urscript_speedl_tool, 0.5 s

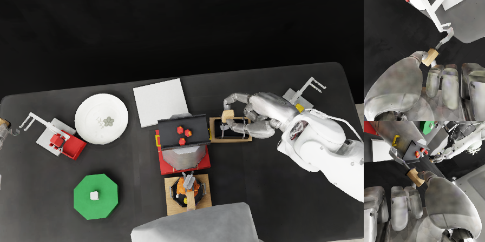R 113 783 277, -79 61 -2, 2 -1 -100, 14, tips -38 -84 194, -37 -106 194, -19 -77 100, 0 -79 94, 19 -84 81. L -492 867 287, 37 61 70, -89 3 45, 15, tips -40 86 193, -39 109 194, -17 76 101, 2 78 95, 21 81 85. Camera 1073, 0 95 32, 100 0 0

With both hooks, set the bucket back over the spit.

speedl(in_tool([0.000, 0.000, 0.000, 0.00, 0.00, 0.00]), a=5) # right
rq_move(255) # right
set_thumb([0.000, 0.000, 0.000]) # right
set_index([0.000, 0.000, 0.000]) # right
set_middle([0.000, 0.000, 0.000]) # right
set_ring([0.000, 0.000, 0.000]) # right
set_little([0.000, 0.000, 0.000]) # right
speedl(in_tool([0.006, 0.008, -0.006, -0.02, 0.01, -0.02]), a=5) # left
rq_move(255) # left
set_thumb([0.000, 0.000, 0.000]) # left
set_index([0.000, 0.000, 0.000]) # left
set_middle([0.000, 0.000, 0.000]) # left
set_ring([0.000, 0.000, 0.000]) # left
set_little([0.000, 0.000, 0.000]) # left
